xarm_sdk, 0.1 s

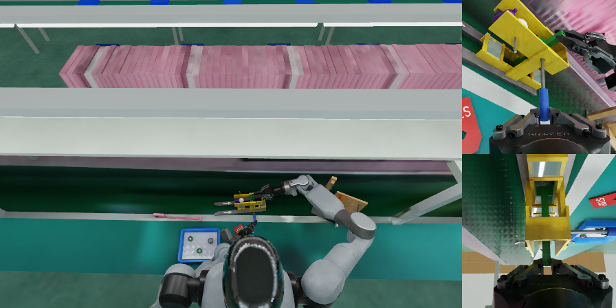R 492 -51 145, -9 92 -39, -99 -10 0, 12. L 363 -64 100, 70 -52 -50, 6 -65 76, 14. Camera -81 37 1383, 57 3 -82, 2 -100 -2
right.set_servo_cartesian([492.3, -51.4, 144.9, 179.9, 67.2, -84.3])
right.set_gripper_position(100)
left.set_servo_cartesian([363.0, -64.4, 100.2, 123.2, -25.0, 37.9])
left.set_gripper_position(114)

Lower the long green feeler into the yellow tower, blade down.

right.set_servo_cartesian([492.2, -51.4, 144.9, 179.6, 67.1, -84.7])
right.set_gripper_position(0)
left.set_servo_cartesian([370.1, -63.6, 100.1, 123.2, -24.9, 37.9])
left.set_gripper_position(0)
